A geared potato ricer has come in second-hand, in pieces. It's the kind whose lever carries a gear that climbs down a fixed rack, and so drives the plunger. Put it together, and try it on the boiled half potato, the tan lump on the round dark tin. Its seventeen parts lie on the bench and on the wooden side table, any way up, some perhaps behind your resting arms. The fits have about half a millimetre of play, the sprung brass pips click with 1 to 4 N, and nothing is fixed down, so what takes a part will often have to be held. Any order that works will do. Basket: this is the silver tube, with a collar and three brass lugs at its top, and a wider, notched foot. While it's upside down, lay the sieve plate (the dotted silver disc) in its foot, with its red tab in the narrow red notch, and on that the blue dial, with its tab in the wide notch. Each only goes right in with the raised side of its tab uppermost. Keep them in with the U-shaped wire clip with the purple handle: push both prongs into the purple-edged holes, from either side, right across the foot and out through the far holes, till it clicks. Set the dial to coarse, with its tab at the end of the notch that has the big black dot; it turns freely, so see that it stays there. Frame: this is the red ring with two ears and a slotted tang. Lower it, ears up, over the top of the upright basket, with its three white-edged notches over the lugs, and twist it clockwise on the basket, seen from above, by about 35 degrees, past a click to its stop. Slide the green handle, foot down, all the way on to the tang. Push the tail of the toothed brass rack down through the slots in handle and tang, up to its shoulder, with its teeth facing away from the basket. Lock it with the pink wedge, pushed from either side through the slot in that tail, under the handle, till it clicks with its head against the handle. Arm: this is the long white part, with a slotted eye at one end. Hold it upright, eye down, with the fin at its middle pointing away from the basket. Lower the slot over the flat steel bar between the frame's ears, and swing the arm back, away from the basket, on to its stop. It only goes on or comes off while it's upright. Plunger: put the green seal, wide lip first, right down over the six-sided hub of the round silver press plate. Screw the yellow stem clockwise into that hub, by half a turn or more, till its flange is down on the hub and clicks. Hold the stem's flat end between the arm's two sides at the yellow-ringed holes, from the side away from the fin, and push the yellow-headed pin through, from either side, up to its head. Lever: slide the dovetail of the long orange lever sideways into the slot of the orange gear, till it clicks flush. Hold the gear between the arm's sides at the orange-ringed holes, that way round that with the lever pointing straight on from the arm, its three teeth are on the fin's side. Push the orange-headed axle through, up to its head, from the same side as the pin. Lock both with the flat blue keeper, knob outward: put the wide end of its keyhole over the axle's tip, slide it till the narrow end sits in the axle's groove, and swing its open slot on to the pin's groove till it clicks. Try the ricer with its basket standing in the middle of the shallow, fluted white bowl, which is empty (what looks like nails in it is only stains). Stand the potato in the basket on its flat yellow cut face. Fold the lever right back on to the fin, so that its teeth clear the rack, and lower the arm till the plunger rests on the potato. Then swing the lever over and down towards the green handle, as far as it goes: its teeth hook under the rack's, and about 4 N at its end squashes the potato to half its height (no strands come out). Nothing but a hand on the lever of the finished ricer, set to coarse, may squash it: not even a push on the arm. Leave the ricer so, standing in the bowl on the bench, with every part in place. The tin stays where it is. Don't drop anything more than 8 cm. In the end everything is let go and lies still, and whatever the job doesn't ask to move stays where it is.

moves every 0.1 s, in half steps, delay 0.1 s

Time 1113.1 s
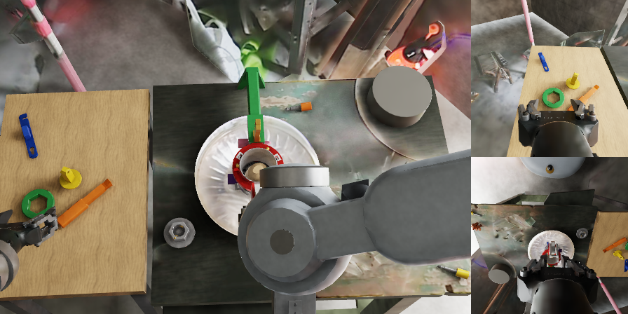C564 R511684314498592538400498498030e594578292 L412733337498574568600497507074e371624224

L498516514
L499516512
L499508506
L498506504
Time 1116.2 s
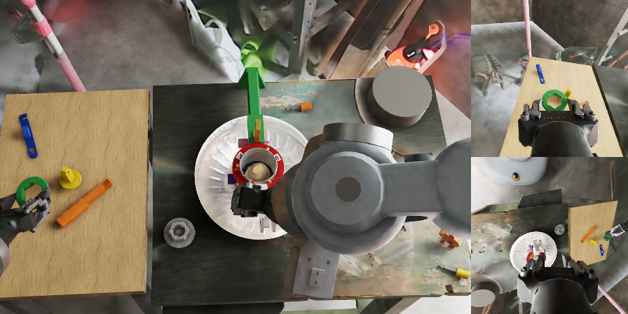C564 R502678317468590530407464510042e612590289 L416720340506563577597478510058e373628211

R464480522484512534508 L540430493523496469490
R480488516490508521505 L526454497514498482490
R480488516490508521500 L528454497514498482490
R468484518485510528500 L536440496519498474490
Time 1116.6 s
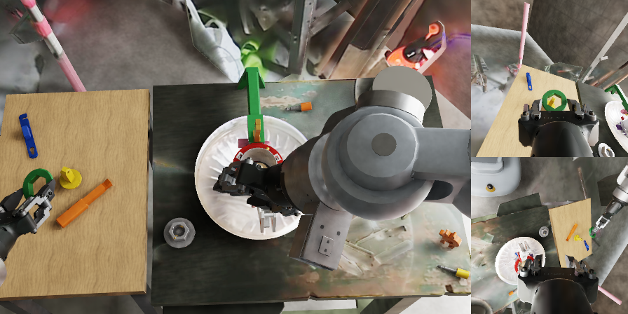C564 R496675319453585525416449519049e618598287 L421709339514552584592461509058e376631199

R480490518488508519500e518546500 L528454497514498480490
R478490519488508521507e516550500 L530456495514500480490
R466488518483508528507 L540442493519500472490
R480494518488508519505 L528462495512500481490e510502479
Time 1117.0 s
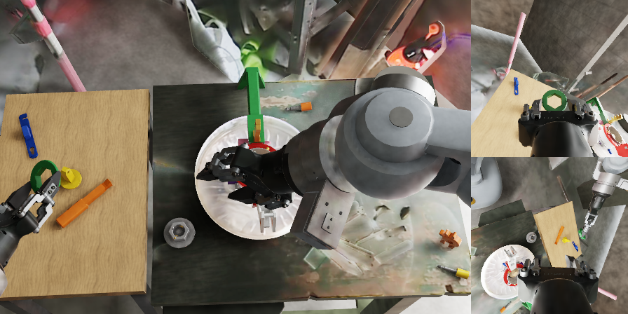C564 R490673322440578519428437529055e621606287 L428699338521538590583444504058e380633192

R478494521486506520500 L530462495512502481490e508502485
R466490520481506528500 L539450491517502470490
R465496528477510531505 L543448489518502466490
R465498526475508529505 L545450491518504466490
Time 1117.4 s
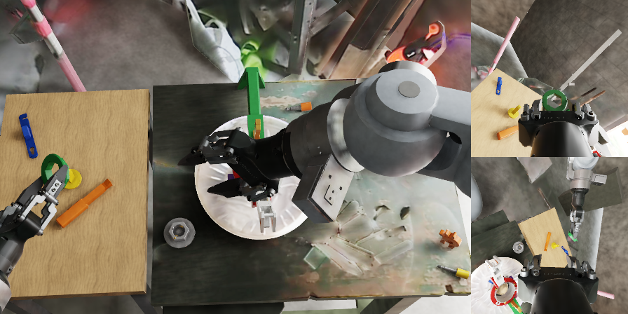C564 R483672325428568512441430540057e622616288 L434690336528524593571430497058e382636187

R465500524473506529500e496572504 L543454491518506466490
R465502526473506529500e493576505 L537462492518506466490
R465504524473506529500 L531470492516508466490
R467504526473504529500 L531476492516508466490
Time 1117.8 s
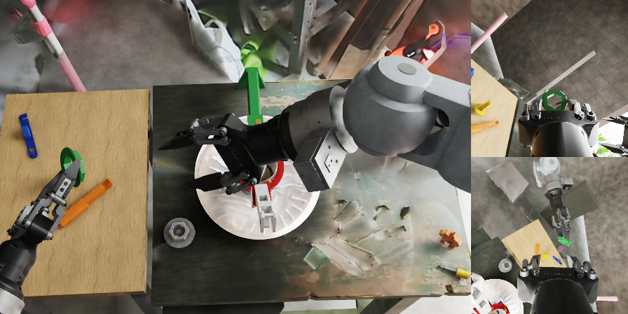C564 R476672328415553503457429555060e621628289 L443681334536503593550415483058e385642186

R471508526471502528500 L528482495514510466490
R473512525471502528500 L526486495514512466490
R473514525471502526500 L514494498508506481490
R474516523469500526500 L502504500
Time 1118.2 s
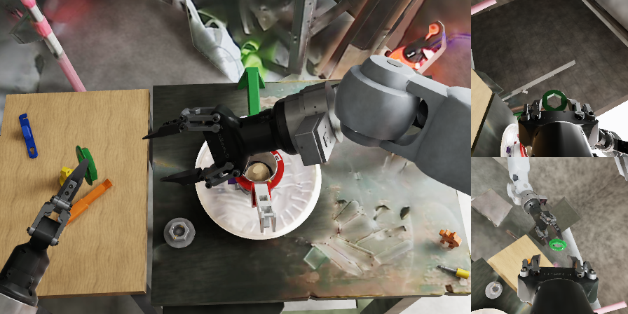C564 R469673331406535493471434569060e616639290 L448678333541487590531409473058e386648188

R474514517480500516500e468554506
R473516513491502507500e472540505
R474506505495500505500
R480506504
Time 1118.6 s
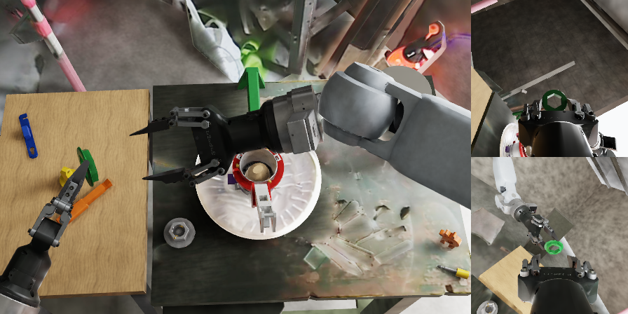C564 R464675333404526490475439576060e611646291 L447678333541487590531409473058e386649188

R484506504496502502500
R486504504
R488506503496500502500
R491504505
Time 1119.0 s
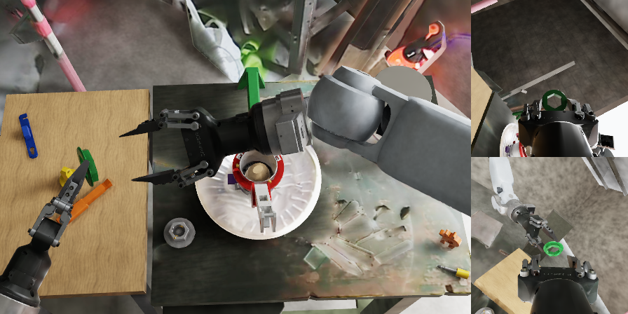C564 R461676333404524489477440577060e608648292 L447678333541487590531409473058e386649188

R491506505496500502500
R490504503
R494504503
hold
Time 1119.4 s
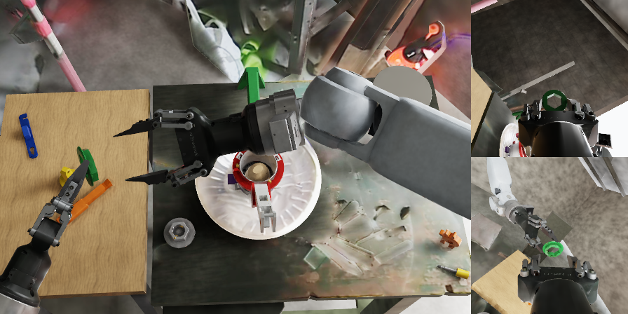C564 R459676333403523488477441578060e606649293 L448678333541487590530409473058e386649188

R502502504
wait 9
R484504498498496500500
R471508497498494500500
R469506496498494500500
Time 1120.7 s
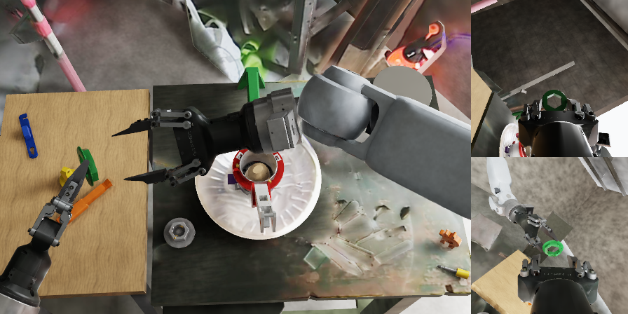C564 R456677333403523487476442578060e604650294 L448678333541487590530409473058e386649188

R475508497
R479508496
R481506494498498500500
R487506495
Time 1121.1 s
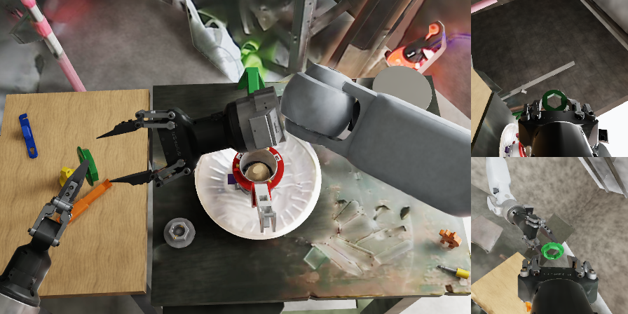C564 R453678333404522485475442578060e600651296 L448678333541487590530409473058e386649188

R489506495
R489506495
R485506496
R487506495
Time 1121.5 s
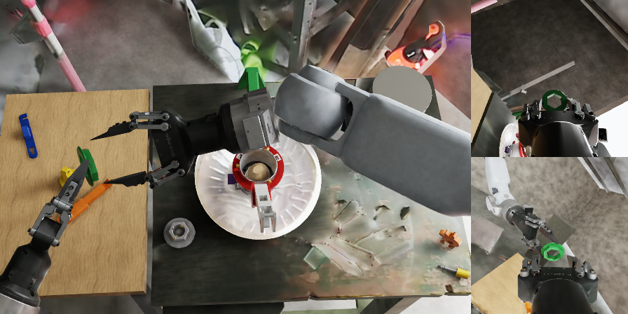C564 R451678333404522485474443578060e598651296 L448678333541487590530409473058e386649188

R489504495
R492504497
R494504497
R496504498
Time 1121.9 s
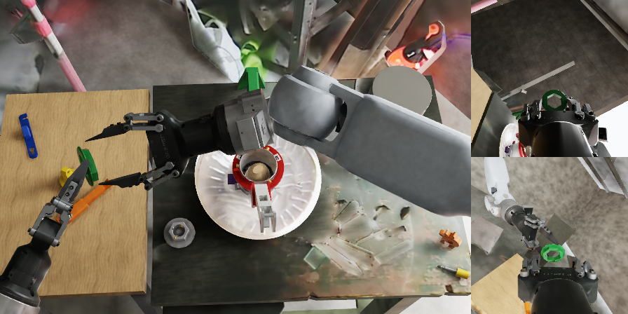C564 R449678332404522485474443578060e597651297 L448678333541487590530409473058e386649188

R498504498500498498460
R498504498500498498460
R498502498500500500460
R498500498500500500460
